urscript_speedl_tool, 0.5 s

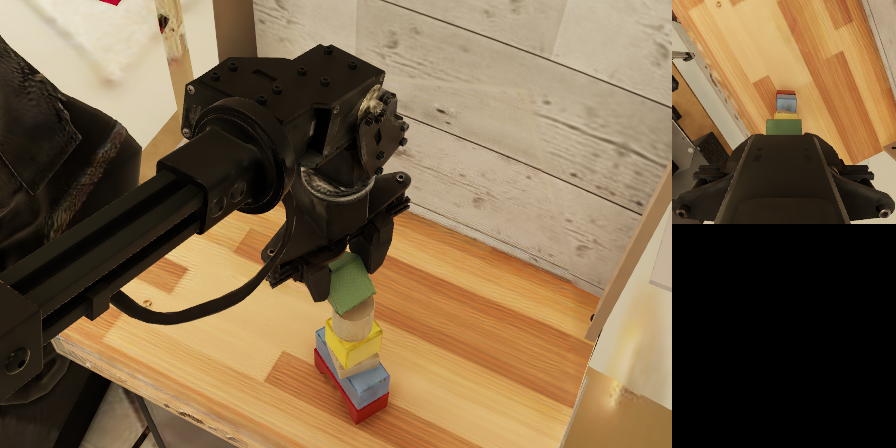R 2 469 287, 0 100 1, 82 -1 57, 28. Camera 636, 0 83 56, 100 0 0

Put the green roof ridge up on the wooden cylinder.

speedl(in_tool([-0.001, 0.001, 0.001, 0.00, 0.00, 0.00]), a=5)
rq_move(167)
